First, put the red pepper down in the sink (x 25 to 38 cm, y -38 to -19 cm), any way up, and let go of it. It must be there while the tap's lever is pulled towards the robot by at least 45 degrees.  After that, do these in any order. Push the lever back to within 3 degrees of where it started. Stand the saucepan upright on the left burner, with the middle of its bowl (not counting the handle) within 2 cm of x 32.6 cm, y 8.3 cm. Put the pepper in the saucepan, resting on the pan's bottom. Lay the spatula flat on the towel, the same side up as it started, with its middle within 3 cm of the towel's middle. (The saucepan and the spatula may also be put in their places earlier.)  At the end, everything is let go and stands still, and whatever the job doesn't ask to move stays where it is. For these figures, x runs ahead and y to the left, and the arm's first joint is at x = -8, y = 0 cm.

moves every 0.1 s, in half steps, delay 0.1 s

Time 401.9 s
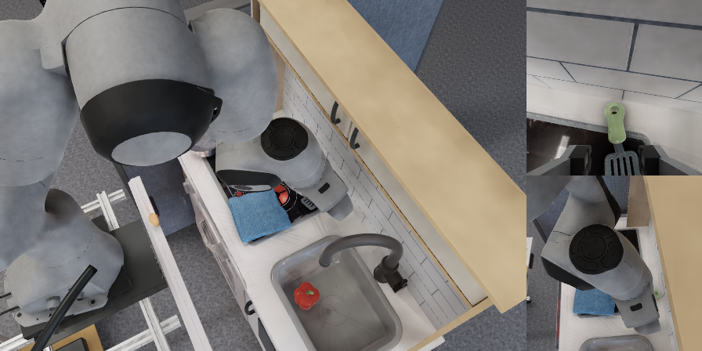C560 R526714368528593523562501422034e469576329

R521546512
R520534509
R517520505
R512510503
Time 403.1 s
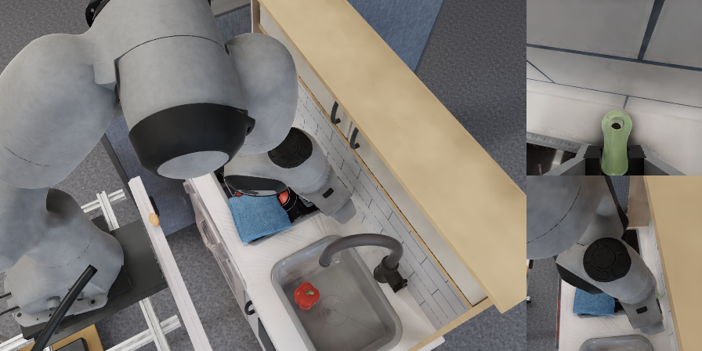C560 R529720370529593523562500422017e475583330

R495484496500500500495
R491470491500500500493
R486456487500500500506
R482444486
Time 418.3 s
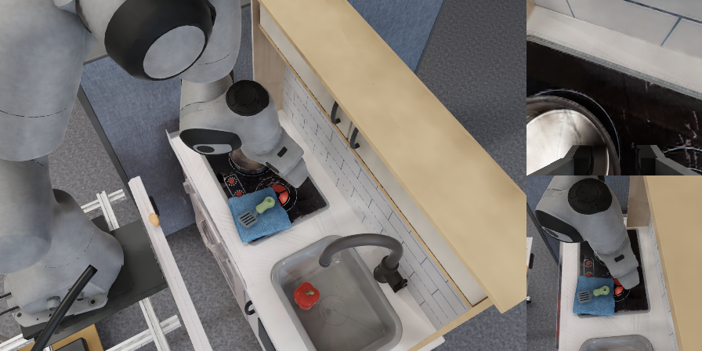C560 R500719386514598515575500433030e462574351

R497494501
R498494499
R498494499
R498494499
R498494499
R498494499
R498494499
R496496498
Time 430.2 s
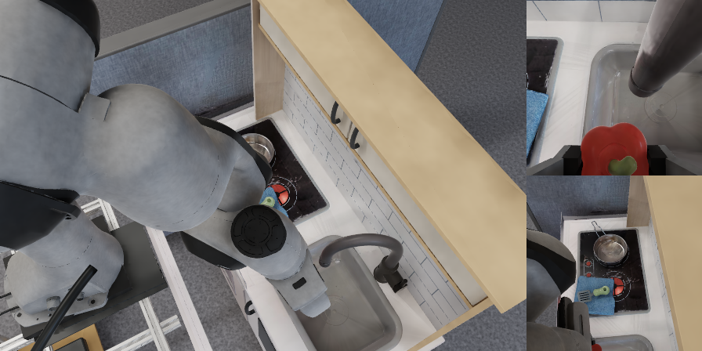C560 R510706328522596516550503414042e450564308

R440464651493500501500
R443466643492492499500
R447468640492480499500
R448472643493472497500
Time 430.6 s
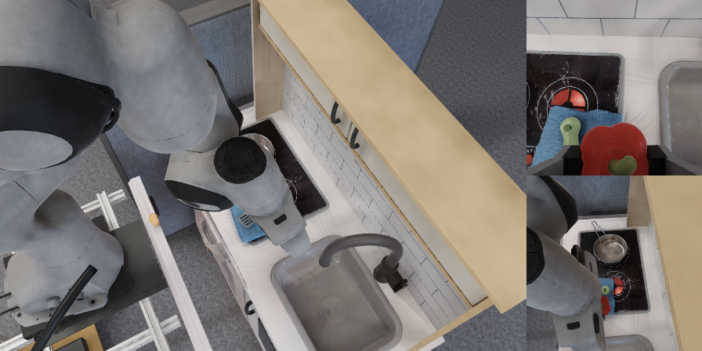C560 R503703353521596517555503417042e449561323

R449476644495462498500
R450478642495456498500
R457480641496452500500
R461480642497452501500
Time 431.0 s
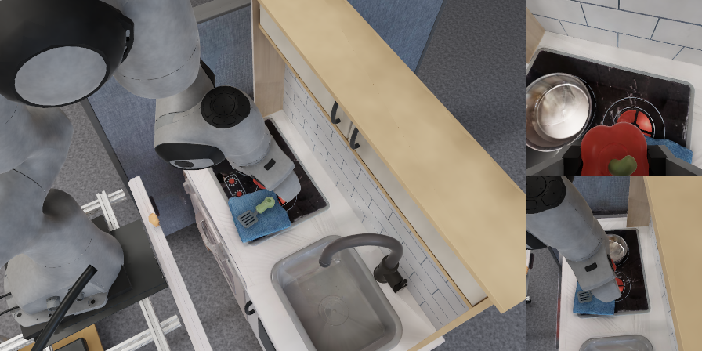C560 R495702376518596520573501431042e447561335

R472500612497460501500
R480522581497468501500
R488542541496480500500
R495558515497488503500
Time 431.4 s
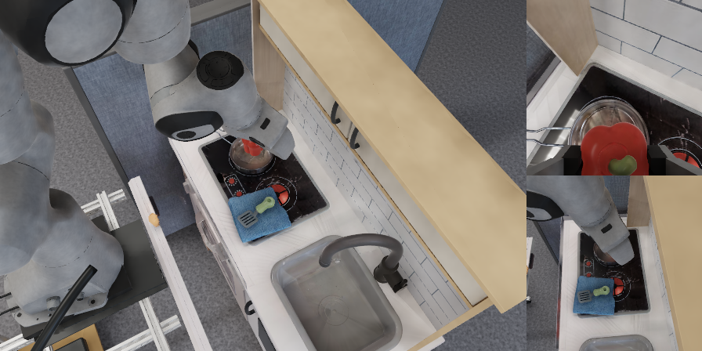C560 R491702392515596523583500445041e447562343

R500554504497494501500
R504546502
R503536503
R504528506
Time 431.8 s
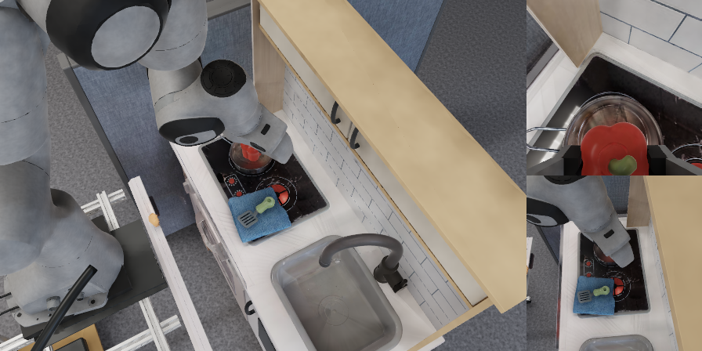C560 R491709391513597522584501446041e453566346

R501516507
R501508507
R501504507
R502500505
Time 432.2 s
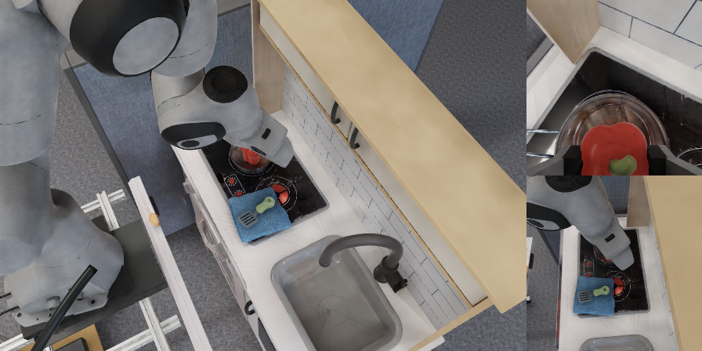C560 R491711392513597522584501446041e456568346

R500500504501496498529
R500500504500498500529
R499502502500498500520
hold
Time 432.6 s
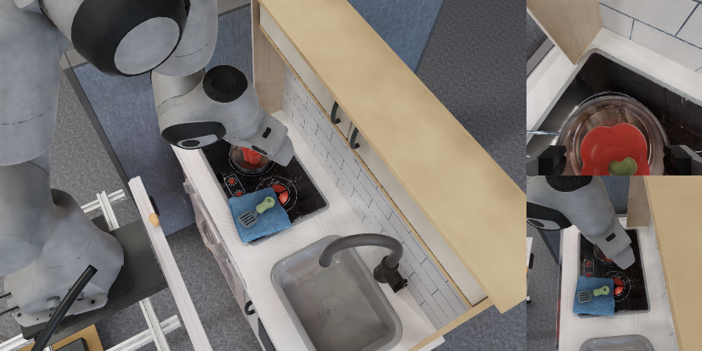C560 R491711392514597522585500447072e456568347

hold
hold
hold
hold
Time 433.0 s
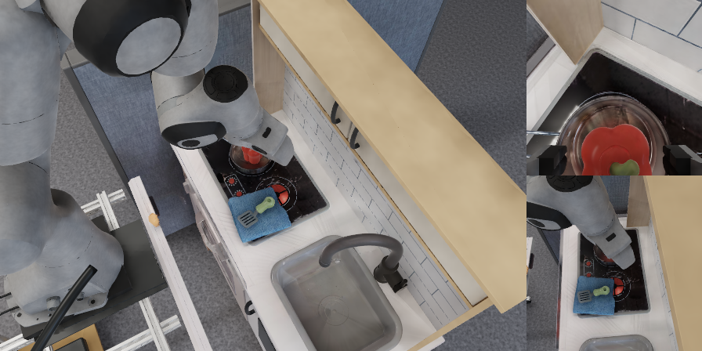C560 R491711392513597522585500447069e455567346

R496468494
R490438487
R488414482
R484398471
R484416467
R483444464493504501500
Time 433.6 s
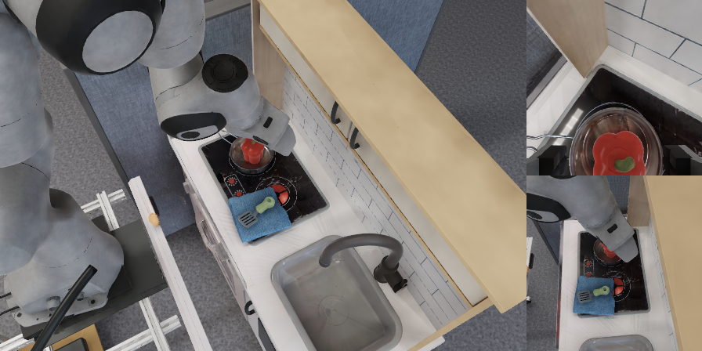C560 R492701394514596525586501449069e449563342

R480470465493506501500
R479486473494506504500
R481492478496506505500
R485494480496506505500
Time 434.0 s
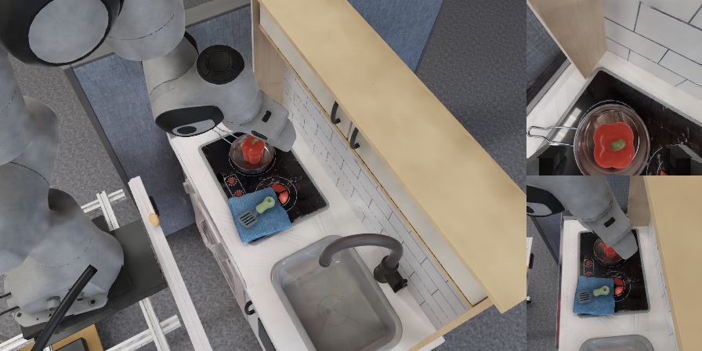C560 R491698391514596524586500449069e442559340

R488494484497506503500
R491492490
R495494496
R498496499
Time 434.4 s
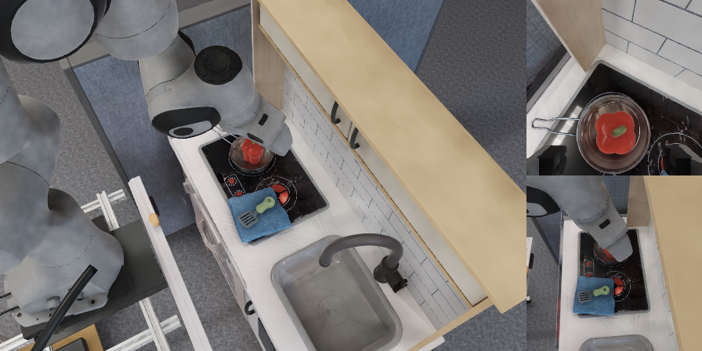C560 R489697389514597522584500446069e440558340

hold
hold
R501504503
R501504503
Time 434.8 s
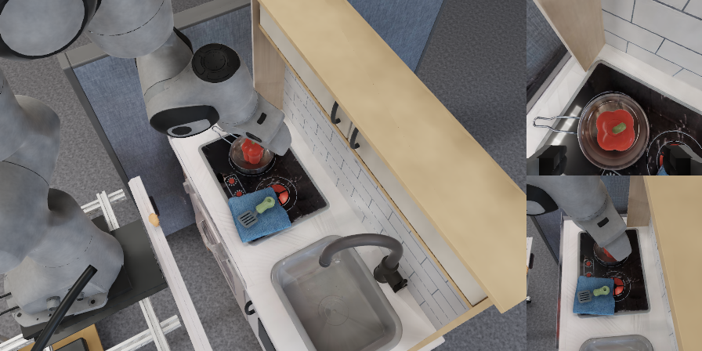C560 R489697389514597522585500447069e439558340

R501504503
R501504503
R501504503
R502504501
R502504501
R502504501
R502504501
R503502503
R504502502
R505500502
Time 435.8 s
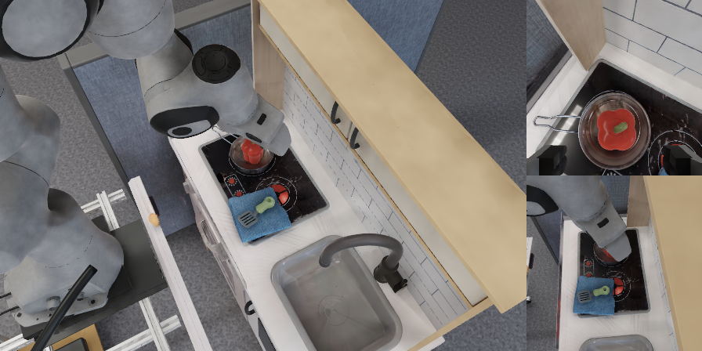C560 R489697389513597522585500447069e439558340

R505500502
R505498502
R503500503
hold
hold
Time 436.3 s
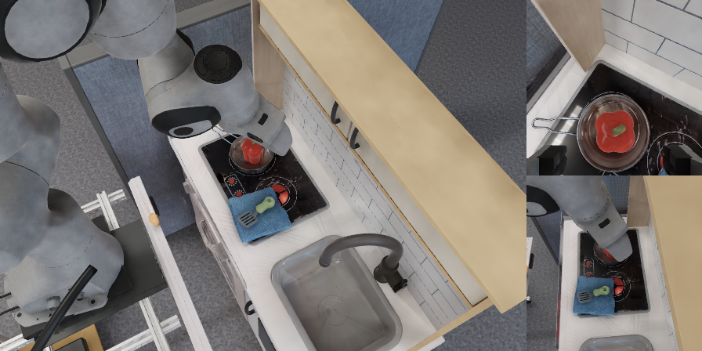C560 R490697389514597522584500446069e440558340

done
